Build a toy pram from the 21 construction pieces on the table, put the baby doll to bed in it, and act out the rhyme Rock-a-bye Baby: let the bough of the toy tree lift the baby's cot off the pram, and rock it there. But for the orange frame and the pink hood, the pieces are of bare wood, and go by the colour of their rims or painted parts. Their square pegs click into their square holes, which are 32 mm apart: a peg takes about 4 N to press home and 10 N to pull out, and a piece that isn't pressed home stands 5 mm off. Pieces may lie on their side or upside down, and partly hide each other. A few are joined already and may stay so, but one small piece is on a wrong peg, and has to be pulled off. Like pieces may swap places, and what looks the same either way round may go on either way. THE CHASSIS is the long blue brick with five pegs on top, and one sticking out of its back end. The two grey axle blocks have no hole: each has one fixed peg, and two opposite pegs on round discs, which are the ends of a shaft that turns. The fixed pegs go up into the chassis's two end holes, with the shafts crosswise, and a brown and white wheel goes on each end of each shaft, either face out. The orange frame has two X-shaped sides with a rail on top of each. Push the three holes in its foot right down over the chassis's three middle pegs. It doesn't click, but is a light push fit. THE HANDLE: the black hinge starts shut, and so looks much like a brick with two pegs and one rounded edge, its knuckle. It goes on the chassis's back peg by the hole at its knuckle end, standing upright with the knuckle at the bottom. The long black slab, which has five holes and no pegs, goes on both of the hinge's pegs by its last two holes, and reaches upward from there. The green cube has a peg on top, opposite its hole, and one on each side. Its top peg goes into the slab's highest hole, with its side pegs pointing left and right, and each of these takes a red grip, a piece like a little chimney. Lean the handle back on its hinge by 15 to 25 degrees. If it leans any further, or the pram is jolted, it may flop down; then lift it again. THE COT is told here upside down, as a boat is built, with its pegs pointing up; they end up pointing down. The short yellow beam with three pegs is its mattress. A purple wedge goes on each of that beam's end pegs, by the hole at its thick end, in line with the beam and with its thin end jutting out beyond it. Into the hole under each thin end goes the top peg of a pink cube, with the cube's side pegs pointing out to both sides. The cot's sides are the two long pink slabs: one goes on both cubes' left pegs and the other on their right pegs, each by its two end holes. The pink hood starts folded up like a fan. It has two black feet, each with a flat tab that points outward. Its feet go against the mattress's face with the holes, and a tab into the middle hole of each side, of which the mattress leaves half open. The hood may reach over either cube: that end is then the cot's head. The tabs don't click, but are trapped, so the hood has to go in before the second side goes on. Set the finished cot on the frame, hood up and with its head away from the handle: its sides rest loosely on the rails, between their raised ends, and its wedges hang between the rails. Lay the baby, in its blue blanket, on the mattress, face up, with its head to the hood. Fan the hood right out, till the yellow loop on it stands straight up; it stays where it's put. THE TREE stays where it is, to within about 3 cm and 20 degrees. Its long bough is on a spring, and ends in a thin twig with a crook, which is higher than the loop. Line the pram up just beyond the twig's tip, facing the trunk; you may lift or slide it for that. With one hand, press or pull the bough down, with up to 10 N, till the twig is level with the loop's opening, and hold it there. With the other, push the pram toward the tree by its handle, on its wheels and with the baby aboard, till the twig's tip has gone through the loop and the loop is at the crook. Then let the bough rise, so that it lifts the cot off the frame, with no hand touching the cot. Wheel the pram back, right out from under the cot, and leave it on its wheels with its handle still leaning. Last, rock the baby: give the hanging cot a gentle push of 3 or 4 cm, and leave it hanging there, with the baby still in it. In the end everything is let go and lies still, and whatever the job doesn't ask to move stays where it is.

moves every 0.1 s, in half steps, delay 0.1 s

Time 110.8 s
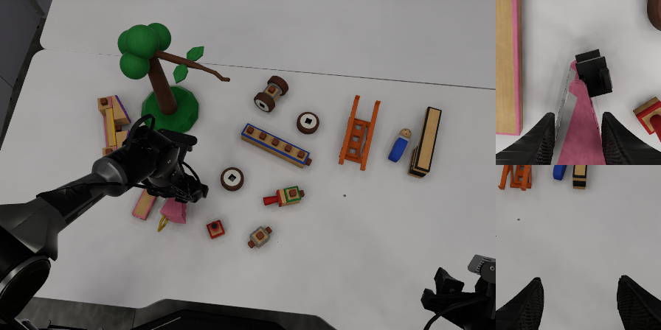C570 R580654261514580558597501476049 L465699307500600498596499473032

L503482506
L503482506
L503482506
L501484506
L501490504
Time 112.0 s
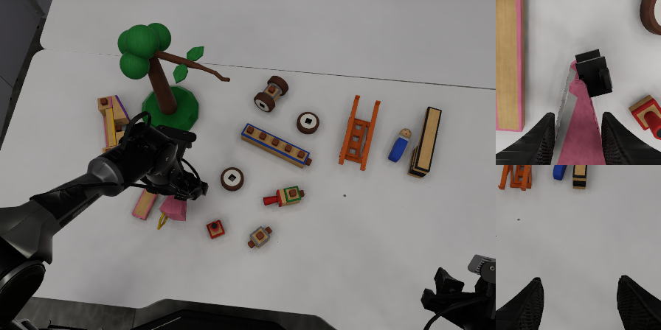C570 R580654261514580558597501476049 L465695308501600500596499474032

L408442547506486499500
L380442550508484499500
L364440548508484499500
L355440541508484499500
L352440536508484501500
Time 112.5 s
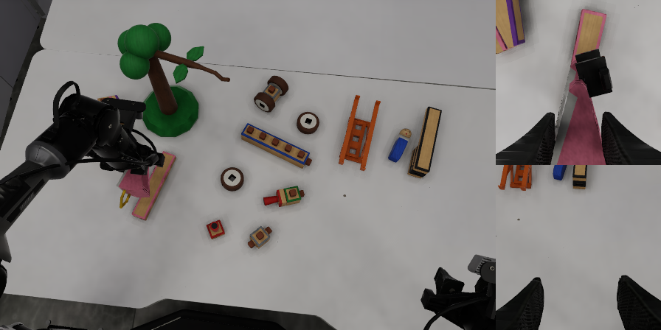C570 R580654261514580558597501476049 L444683317502600505599499484032

L359460541506484501500
L364476550502486502500
L398522571496490501500
L429566588488494500500
L467600584482498499500
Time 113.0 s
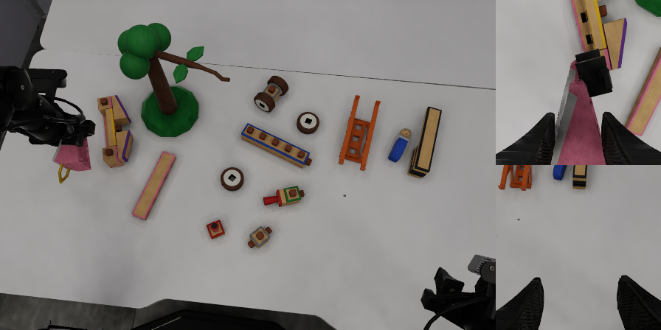C570 R580654261514580558597501476049 L417676329500600509600500496032

L491610572482502499500
L508596547488502500500
L514582526492502499500
L512552514
L508528511
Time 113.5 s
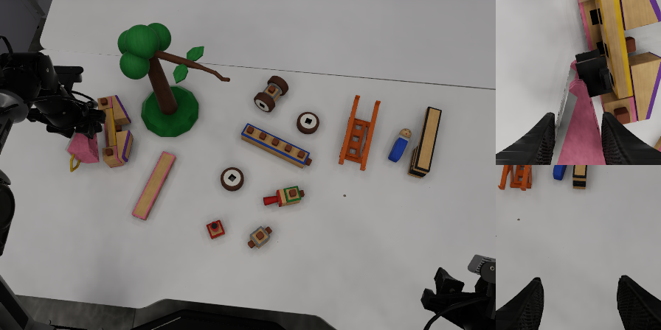C570 R580654261514580558597501476049 L415694339500600498600500495032

L503514508
L503510506
L503510506
L503510506
L503510504
